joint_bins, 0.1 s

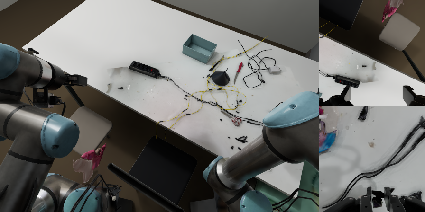R joints 39 -79 129 -153 -95 19, 395 -614 55, 8 -23 -97, 94 33 0, 25. L joints 72 -126 112 -104 -82 -16, 378 355 427, 48 -1 -88, 1 100 -1, 88. Camera 0 49 952, 49 -1 -87, 1 -100 2

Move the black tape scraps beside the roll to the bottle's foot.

128 129 128 126 128 128 0 128 128 128 128 128 128 255
